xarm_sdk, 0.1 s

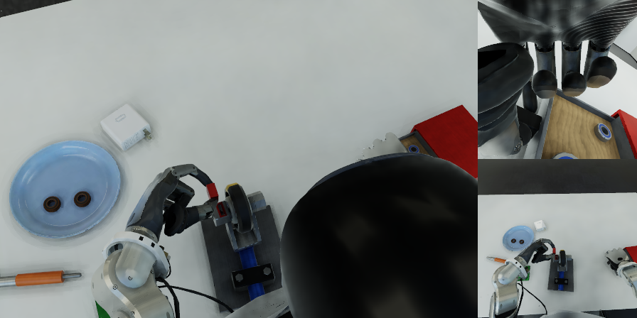R 252 -220 25, 3 -25 -97, -99 -16 1, 14, tips -4 -76 133, -5 -104 131, 5 -76 88, 19 -80 85, 30 -85 75. L 246 53 149, 4 -91 -41, 100 5 -1, 19, tips -1 79 133, -3 112 133, 7 79 84, 22 81 85, 36 82 77. Camera -32 94 714, 48 -14 -86, -27 -96 0
right.set_servo_cartesian([252.3, -219.6, 25.0, 179.4, -14.8, -80.9])
right.set_gripper_position(141)
right.move_thumb(-3.6, -76.0, 133.5)
right.move_index(-4.8, -103.8, 131.1)
right.move_middle(5.1, -75.9, 87.6)
right.move_ring(19.2, -79.5, 85.5)
right.move_little(30.4, -85.1, 75.3)
left.set_servo_cartesian([245.7, 53.0, 149.0, -178.6, 65.8, 94.1])
left.set_gripper_position(190)
left.move_thumb(-1.1, 79.4, 133.5)
left.move_index(-3.4, 111.9, 133.0)
left.move_middle(6.7, 78.7, 84.4)
left.move_ring(21.6, 81.4, 84.7)
left.move_little(35.6, 81.8, 77.0)

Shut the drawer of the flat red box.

right.set_servo_cartesian([252.2, -219.3, 25.0, 179.4, -14.8, -80.8])
right.set_gripper_position(0)
right.move_thumb(-3.6, -75.9, 133.5)
right.move_little(30.4, -85.1, 75.2)
left.set_servo_cartesian([235.2, 45.6, 148.9, -179.3, 70.2, 95.3])
left.set_gripper_position(0)
left.move_thumb(-1.1, 79.3, 133.5)
left.move_ring(21.6, 81.3, 84.9)
